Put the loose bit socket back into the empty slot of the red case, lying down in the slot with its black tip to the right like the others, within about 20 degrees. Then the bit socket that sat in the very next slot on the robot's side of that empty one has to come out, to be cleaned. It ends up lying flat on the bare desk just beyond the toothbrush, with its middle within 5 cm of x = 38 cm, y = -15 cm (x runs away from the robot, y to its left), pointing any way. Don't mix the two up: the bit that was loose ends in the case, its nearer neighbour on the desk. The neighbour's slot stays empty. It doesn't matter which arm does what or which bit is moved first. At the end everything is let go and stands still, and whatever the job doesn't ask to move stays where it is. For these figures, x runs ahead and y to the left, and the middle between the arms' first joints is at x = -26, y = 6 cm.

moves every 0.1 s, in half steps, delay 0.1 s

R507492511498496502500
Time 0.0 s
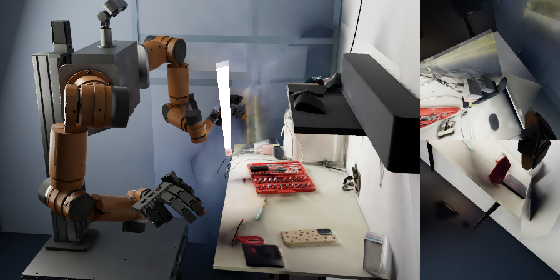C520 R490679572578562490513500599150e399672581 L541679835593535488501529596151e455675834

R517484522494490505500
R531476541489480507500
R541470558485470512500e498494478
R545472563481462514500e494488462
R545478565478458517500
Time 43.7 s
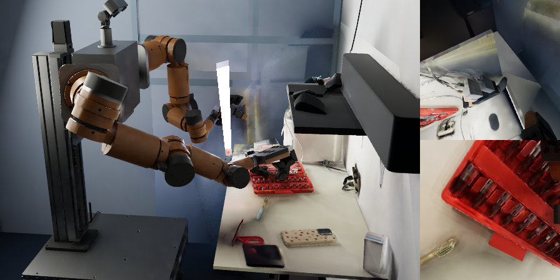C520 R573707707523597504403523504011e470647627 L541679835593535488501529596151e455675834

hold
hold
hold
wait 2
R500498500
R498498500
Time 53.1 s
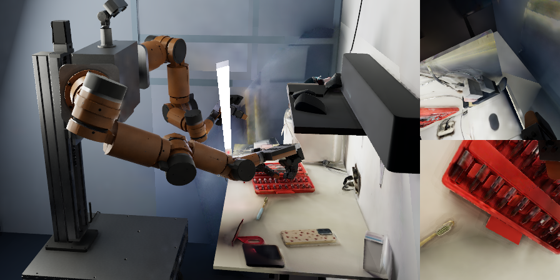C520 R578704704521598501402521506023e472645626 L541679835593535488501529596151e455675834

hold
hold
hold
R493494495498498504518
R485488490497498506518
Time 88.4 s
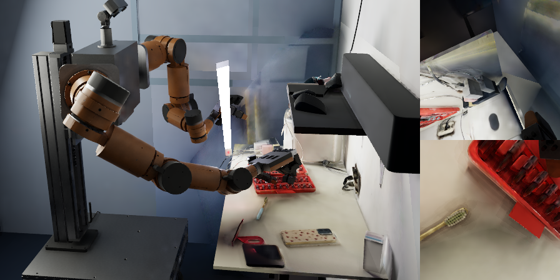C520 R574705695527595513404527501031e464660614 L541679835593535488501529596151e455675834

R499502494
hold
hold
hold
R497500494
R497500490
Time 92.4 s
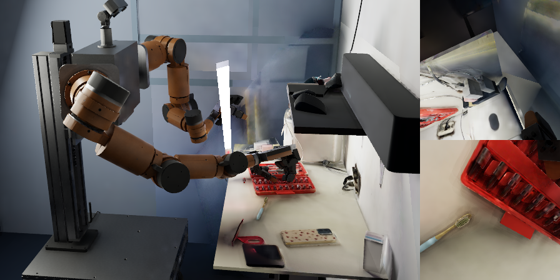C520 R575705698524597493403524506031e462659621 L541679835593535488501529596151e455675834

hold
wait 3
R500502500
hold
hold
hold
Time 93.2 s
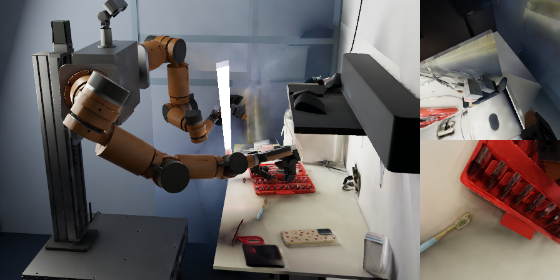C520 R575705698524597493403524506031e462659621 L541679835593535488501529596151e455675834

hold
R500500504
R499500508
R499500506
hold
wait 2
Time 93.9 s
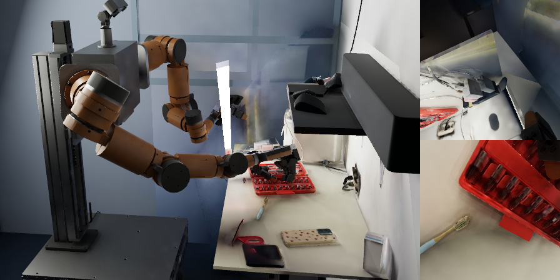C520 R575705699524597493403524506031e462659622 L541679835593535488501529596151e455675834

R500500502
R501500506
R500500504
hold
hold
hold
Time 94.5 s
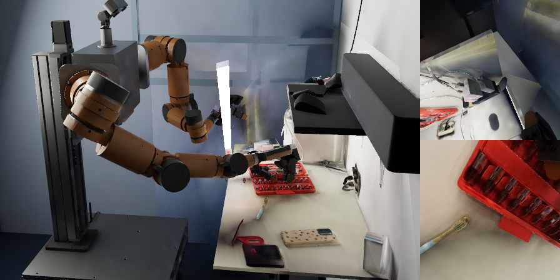C520 R575705700524597493403524506031e462658623 L541679835593535488501529596151e455675834

R500500502
R501500506
R500500504
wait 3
R500500502
R498500504
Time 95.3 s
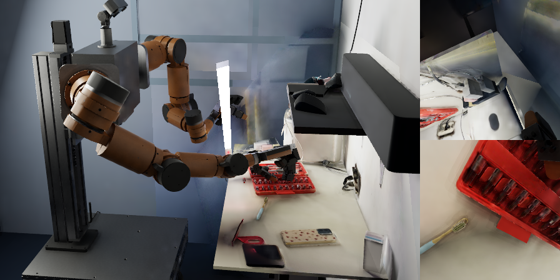C520 R575705700524597493403524506031e462657623 L541679835593535488501529596151e455675834

hold
hold
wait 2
R500500502
R500500504
hold
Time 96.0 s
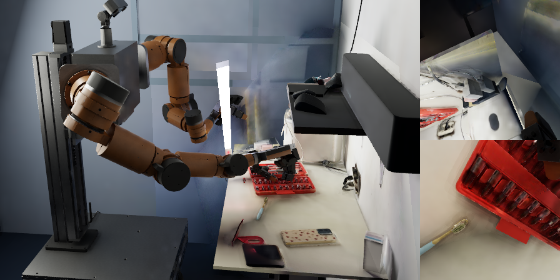C520 R575705701524597493403524506031e462657624 L541679835593535488501529596151e455675834

hold
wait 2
R500500504
R500500504
hold
hold
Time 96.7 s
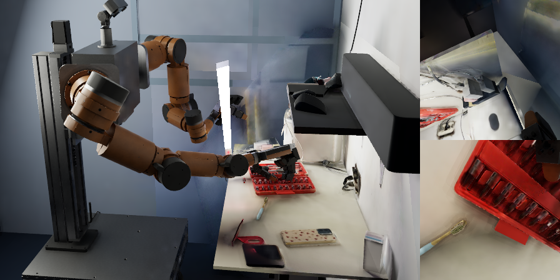C520 R575705702524597493403524506031e463656625 L541679835593535488501529596151e455675834

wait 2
R500496502496502500500
R500494504492502501500
R503494506492500501500
R505494506492498499500
R507494505494496497500
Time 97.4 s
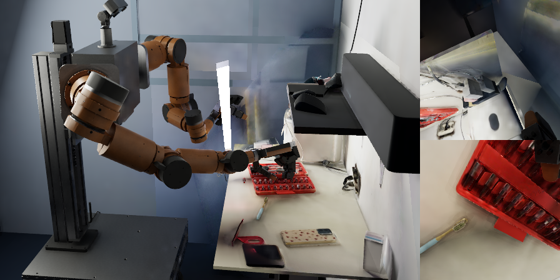C520 R575704702523596488403524505031e463655626 L541679835593535488501529596151e455675834

R508496503496496496500
R504498502
hold
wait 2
R496494502504500502500
R490486505506498503500
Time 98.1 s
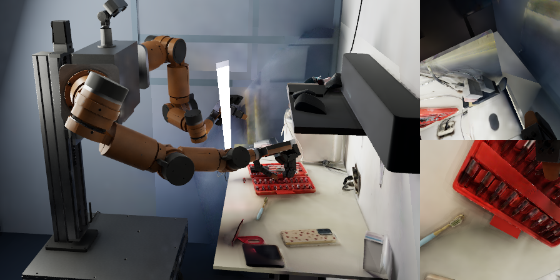C520 R576703703525596487403525503031e464654626 L541679835593535488501529596151e455675834

R483486506509500505500
R477488509511504507500
R473492511507504505500
R471494513
R483496508
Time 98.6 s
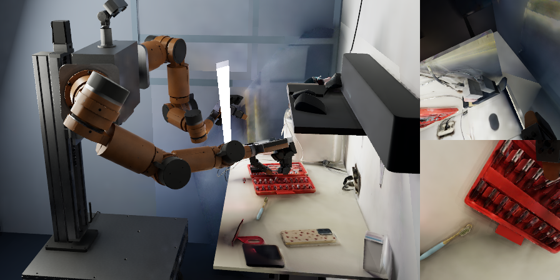C520 R570700706520598493402521506031e461659624 L541679835593535488501529596151e455675834

R494500503
hold
hold
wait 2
R509506493494510499500
R517512486488518499500
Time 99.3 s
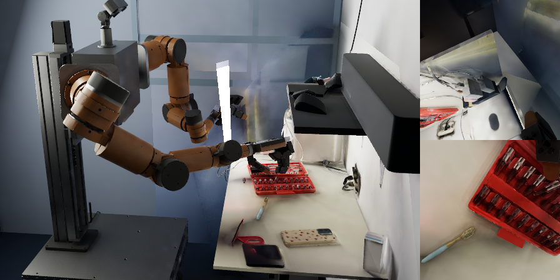C520 R570700706521597491403522508031e459658625 L541679835593535488501529596151e455675834

R510520495492520505500
R510518495492520503500
R502516504500512504500
R501512506504504504500e554470478
R502506500
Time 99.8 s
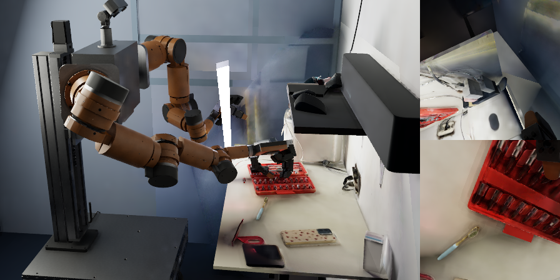C520 R573704703519596480405523519031e462647635 L541679835593535488501529596151e455675834

hold
hold
hold
hold
hold
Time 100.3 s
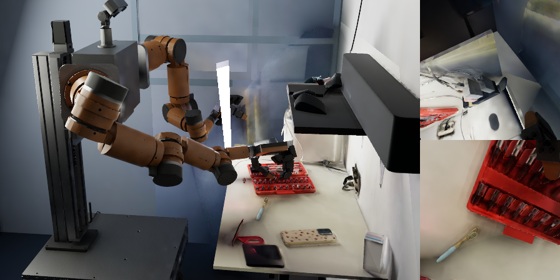C520 R573704703519596480405522519031e466645634 L541679835593535488501529596151e455675834

R502504500
R504506500
R504502500
hold
hold
hold
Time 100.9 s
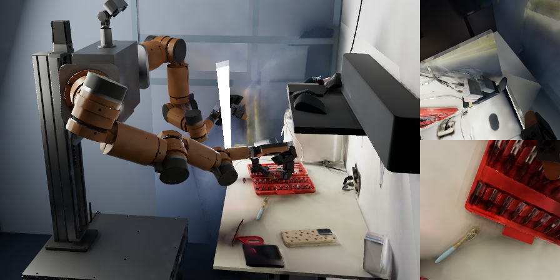C520 R573705703519596480405522519031e467644634 L541679835593535488501529596151e455675834

R502502500
R504502500
hold
hold
hold
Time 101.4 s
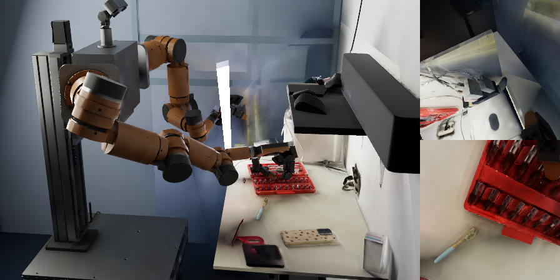C520 R574705703519596480405523519031e468644634 L541679835593535488501529596151e455675834

hold
hold
hold
hold
R502500500
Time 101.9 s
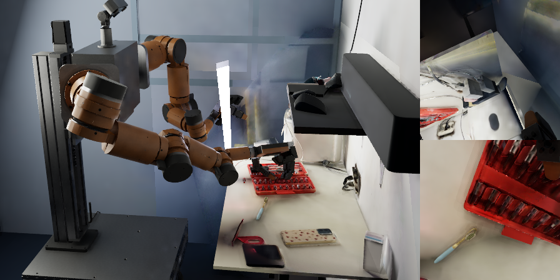C520 R574705703519596480405522519031e468643634 L541679835593535488501529596151e455675834

R504498498
R504498498
hold
hold
hold
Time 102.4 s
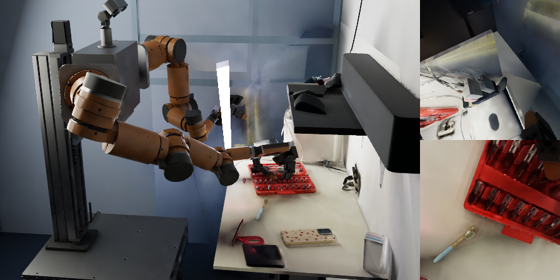C520 R574705703519596480405522519031e469643633 L541679835593535488501529596151e455675834

hold
R502498500
hold
R502498500
R504498498
R502498498
Re492506503
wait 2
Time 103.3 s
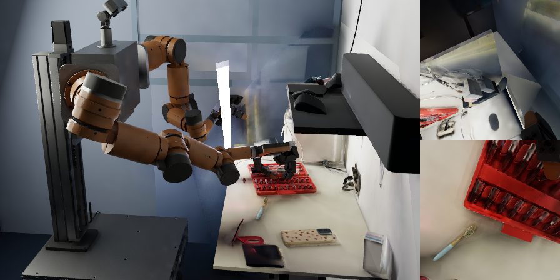C520 R575704703519596480405523520031e468644633 L541679835593535488501529596151e455675834

hold
hold
hold
hold
hold
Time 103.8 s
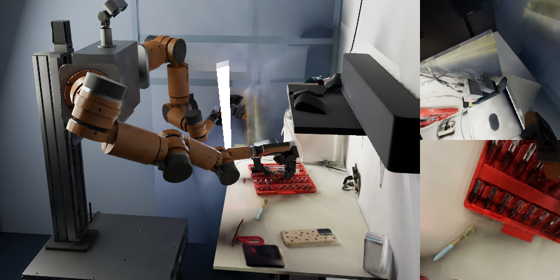C520 R575704703519596480405523520031e467645633 L541679835593535488501529596151e455675834

hold
R494492503
R489484505
R481486512514484502500
R478484522524464501500
R477482513514472498500e499570418
R465490514506480499500e497552436
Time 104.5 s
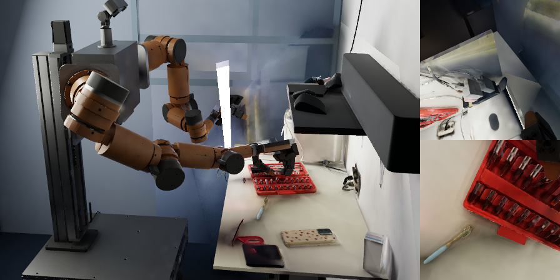C520 R573700705519598492403520513031e460653632 L541679835593535488501529596151e455675834

R475502507498490498500e495526468
R496500498
hold
hold
hold
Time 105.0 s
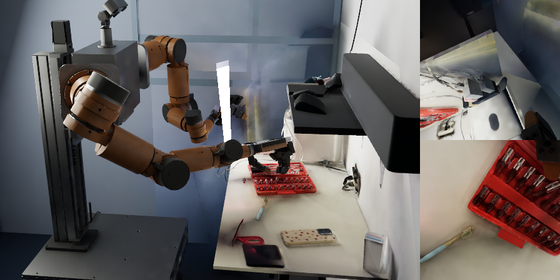C520 R569700706520598493402520506031e460658625 L541679835593535488501529596151e455675834

hold
R510506495489508493500
R517512488479516488500
R506518501481518492500
R512516499481520492500
R506506501489514495500e572440498
R510510477490510499500e536468498
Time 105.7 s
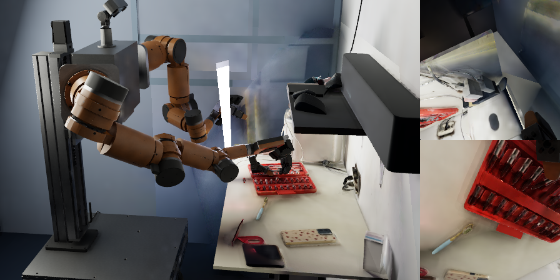C520 R573702705528592474406532513031e463648635 L541679835593535488501529596151e455675834

R504502496
hold
hold
hold
R502504500
R502508502
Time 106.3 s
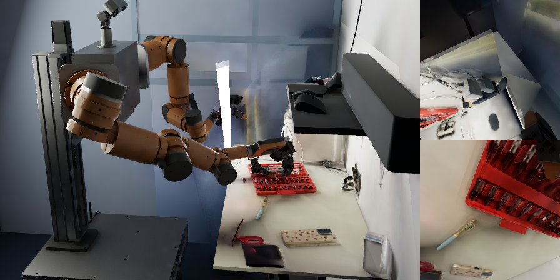C520 R574703704528592471407533514031e467644635 L541679835593535488501529596151e455675834

R504502500
R502498500
hold
hold
R500502500
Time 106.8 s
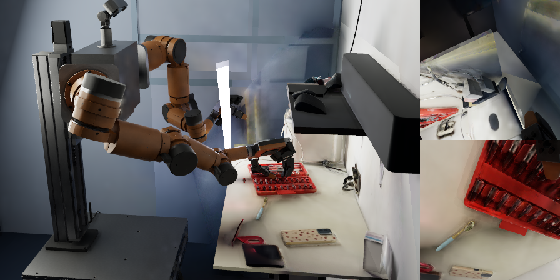C520 R574703704528592471407533514031e468642636 L541679835593535488501529596151e455675834

R502506500
hold
Re494508501
Re494508501
hold
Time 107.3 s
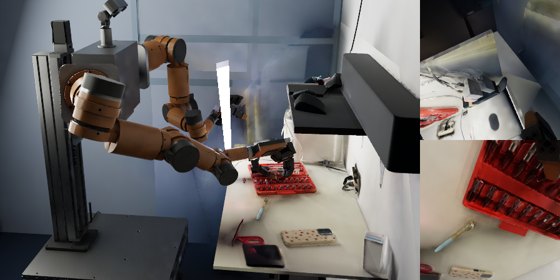C520 R575704704528592471407533514031e468643637 L541679835593535488501529596151e455675834

hold
hold
hold
R500502500
hold
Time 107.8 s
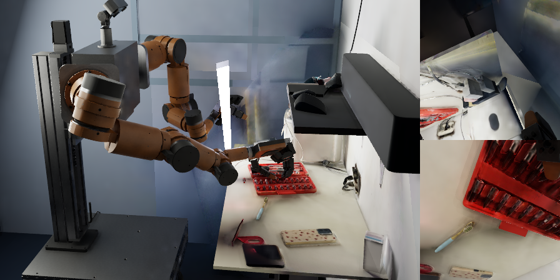C520 R575704704528592471407533514031e468643637 L541679835593535488501529596151e455675834

hold
hold
hold
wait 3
R500502500
R500504500
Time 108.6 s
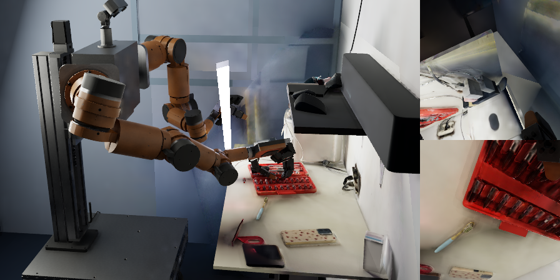C520 R575704704528592471407533514031e468642637 L541679835593535488501529596151e455675834

hold
Re494508501
Re494508499
hold
hold
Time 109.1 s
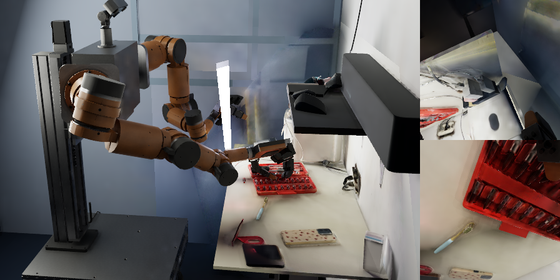C520 R575705704528592471407533514031e468643637 L541679835593535488501529596151e455675834

hold
hold
hold
hold
R500496500
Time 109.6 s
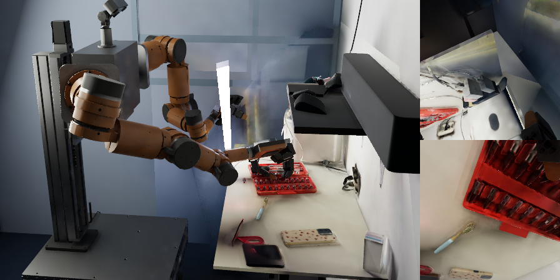C520 R575705704528592471407533514031e467644637 L541679835593535488501529596151e455675834

R498492500
R498494500512492503500
R500496500525484503500
R503498490522482500500
R503500494520480500500
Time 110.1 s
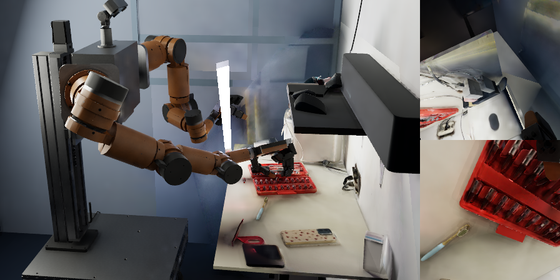C520 R574703705528595486405529510031e463652631 L541679835593535488501529596151e455675834

R505502491508490499500
R503500494
hold
hold
hold
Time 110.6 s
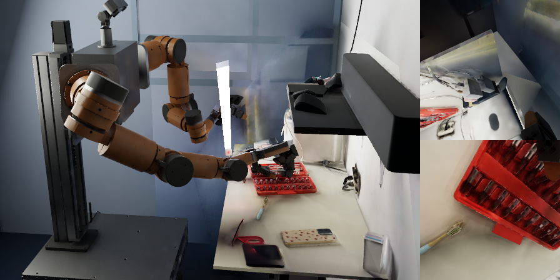C520 R575703704529596494404529506031e464656625 L541679835593535488501529596151e455675834

R502504500
R504506500
hold
hold
hold
hold
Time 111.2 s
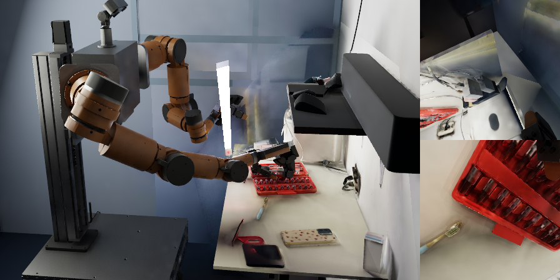C520 R575704704529596494404529505031e464655625 L541679835593535488501529596151e455675834

hold
R500502500
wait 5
R500502500
R500504500
hold
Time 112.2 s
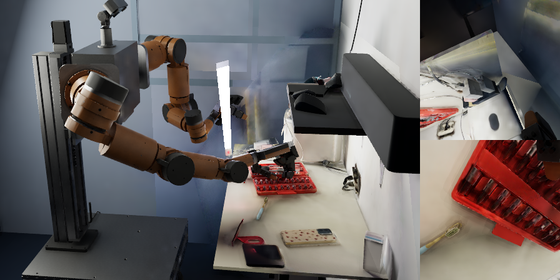C520 R575704704529596494404529505031e465655625 L541679835593535488501529596151e455675834

hold
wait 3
R500502500
hold
hold
hold
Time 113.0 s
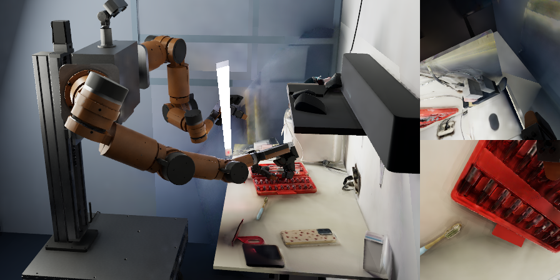C520 R575705704529596494404529505031e465655625 L541679835593535488501529596151e455675834

hold
R500502500
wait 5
R500502500
R500504500
hold
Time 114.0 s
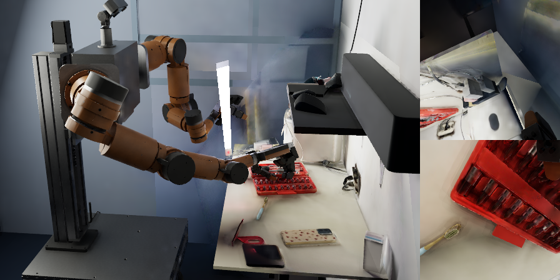C520 R575705704529596494404529505031e465655626 L541679835593535488501529596151e455675834

hold
hold
hold
hold
R502498500
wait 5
R502498500
hold
hold
hold
hold
R498500500
R494498501
R496500500
hold
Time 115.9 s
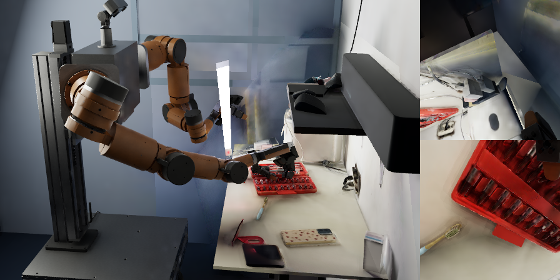C520 R575705704529596494404529505031e465655625 L541679835593535488501529596151e455675834

hold
hold
hold
R500502500
hold
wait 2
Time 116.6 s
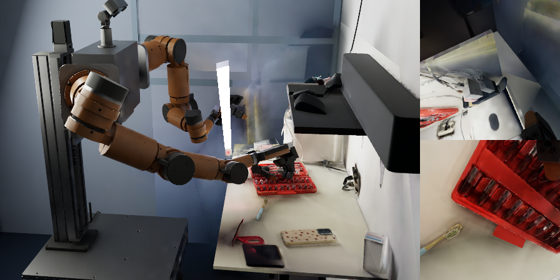C520 R575705704529596494404529505031e465655625 L541679835593535488501529596151e455675834

hold
R502500500
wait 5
R502500500
hold
hold
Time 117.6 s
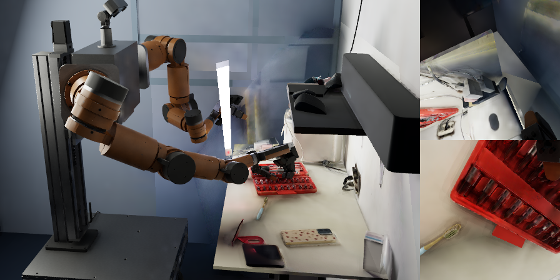C520 R575705704529596494404529505031e465654626 L541679835593535488501529596151e455675834

hold
hold
hold
R502500500
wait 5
R502498498
hold
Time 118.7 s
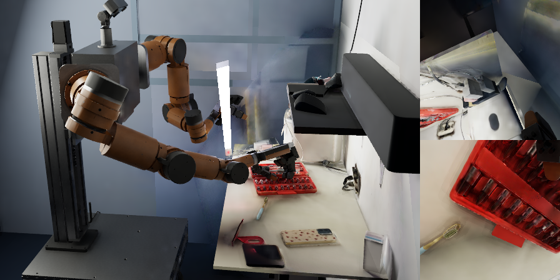C520 R576705704529596494404529505031e465654626 L541679835593535488501529596151e455675834

hold
hold
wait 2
R500498500
R502498500
hold
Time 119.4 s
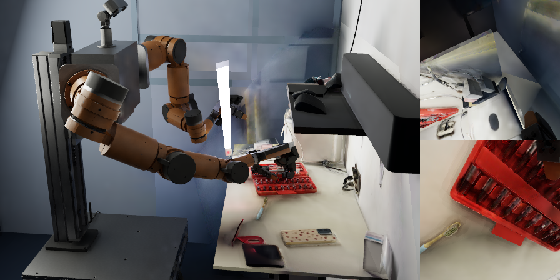C520 R576705704529596494404529505031e465654625 L541679835593535488501529596151e455675834

hold
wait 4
R500498500
R500496500
hold
hold
